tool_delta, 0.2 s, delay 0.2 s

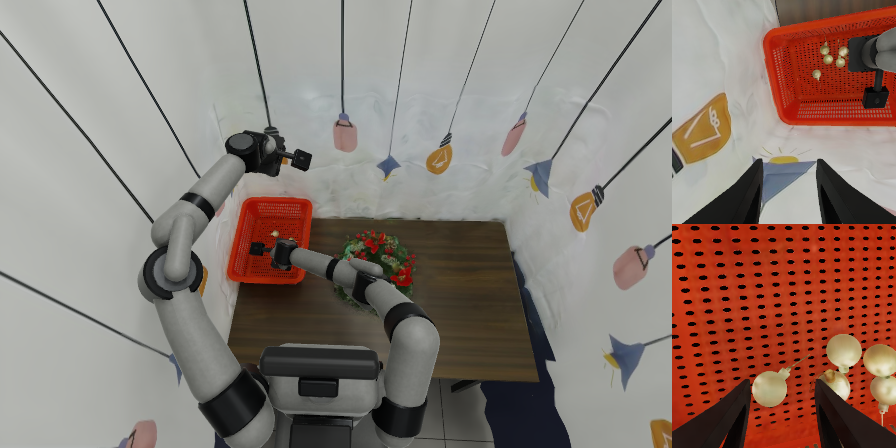R -201 1195 562, -21 95 22, 13 -19 97, 40. L -173 784 635, 2 97 26, -22 26 -94, 33. Camera 1244, -1 86 51, 100 1 0

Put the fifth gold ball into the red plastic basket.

R517513440500500500502 L500500500500500500501
